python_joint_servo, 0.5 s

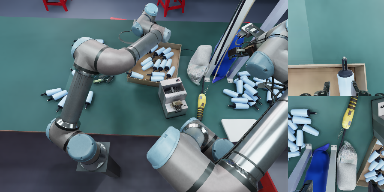R joints 46 -126 110 -95 -71 -41, 378 -379 429, 48 0 -88, -2 100 -1, 88. L joints 59 -41 56 -112 -73 71, 825 81 122, 26 18 -95, 96 -19 22, 38. Camera -169 36 988, 50 1 -86, 4 -100 0
right.servo_j([0.799, -2.203, 1.927, -1.665, -1.239, -0.716])
right.gripper.move(0.088)
left.servo_j([1.038, -0.718, 0.971, -1.959, -1.270, 1.238])
left.gripper.move(0.038)

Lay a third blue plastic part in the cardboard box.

left.servo_j([1.121, -1.225, 1.802, -2.346, -1.424, 1.850])
left.gripper.move(0.029)
